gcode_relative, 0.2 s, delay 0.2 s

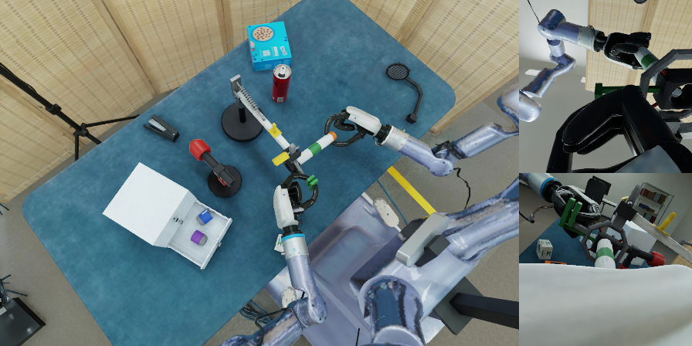R 370 -109 166, 10 99 -8, 93 -6 37, 25, tips -22 94 112, -42 113 138, -31 76 72, -48 78 65, -63 79 55. L 305 25 193, -1 -97 25, 99 -4 -12, 20, tips 9 95 111, 30 112 138, 29 79 84, 44 75 72, 59 76 62. Camera 242 261 920, 22 -19 -96, -65 -76 0

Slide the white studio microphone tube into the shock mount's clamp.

T1 G91 G1 X-0.7 Y-7.3 Z0.9 A0.0 B0.0 C0.0 S0.0
T2 G91 G1 X0.0 Y0.0 Z0.0 A0.0 B0.0 C0.0 S0.0
